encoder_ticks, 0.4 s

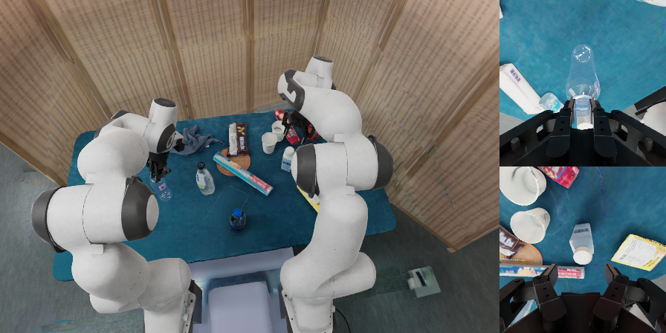R joints 3 19 -8 -104 13 105 -21, 558 -250 202, -28 20 -94, -57 -82 0, 65. L joints 10 -1 -11 -135 19 115 -12, 415 300 184, -30 30 -90, -71 -71 0, 19. Camera -142 -26 1190, 50 -3 -87, -5 -100 1
2080,2268,1957,863,2200,3245,1810,65,2159,2040,1918,509,2259,3352,1906,19

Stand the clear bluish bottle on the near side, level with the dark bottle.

2080,2268,1958,863,2200,3245,1810,65,2152,1943,1911,459,2227,3309,1925,0
